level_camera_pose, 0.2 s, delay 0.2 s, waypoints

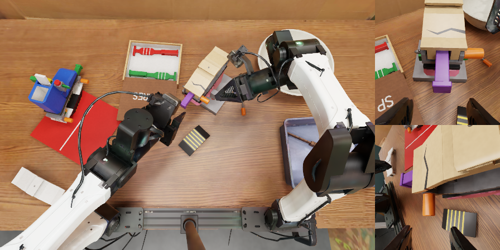R 102 607 280, -82 56 -9, 43 71 56, 34. L -28 608 232, 51 49 71, 82 -3 -57, 43. Camera 816, 1 95 30, 100 -1 0
R525652320418556491543571556034 L493652308551549571582497443043

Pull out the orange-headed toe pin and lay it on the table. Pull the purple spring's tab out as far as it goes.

R525651320417555492542571556034 L493652308551549571582498443042
